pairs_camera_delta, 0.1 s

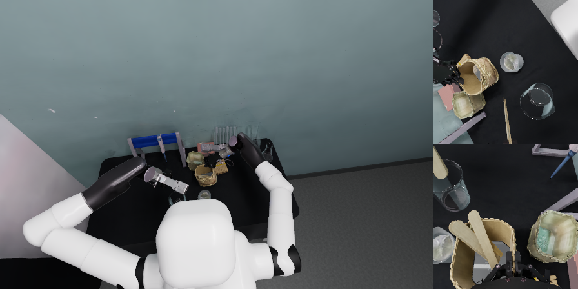R -63 119 1235, -68 49 54, -16 -82 54, 3. L -220 171 1015, 23 30 92, -38 90 -20, 4. Camera 1213, -1 -62 -79

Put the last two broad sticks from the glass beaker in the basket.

R: position x=+3 y=-1 z=+1 rotation rx=+0.4 ry=+0.5 rz=-0.4 grip=-3 | L: position x=+16 y=-18 z=+3 rotation rx=+0.0 ry=-0.8 rz=+0.6 grip=-4
